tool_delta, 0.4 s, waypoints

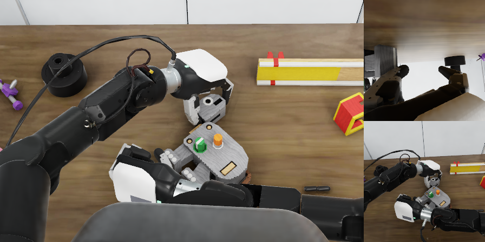R -130 817 424, -17 48 86, -99 -8 -14, 55, tips -5 103 187, -5 176 181, -14 122 115, -33 124 111, -52 127 109. L 11 840 541, 19 96 -21, 75 -1 66, 63, tips 9 100 184, 8 182 179, 17 123 114, 36 124 110, 55 127 108. Camera 864, -5 85 52, 100 6 0

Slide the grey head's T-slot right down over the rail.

R500502499500500500506t500501500i500500500 L501499501500500500513t500497500m500500500r500500500
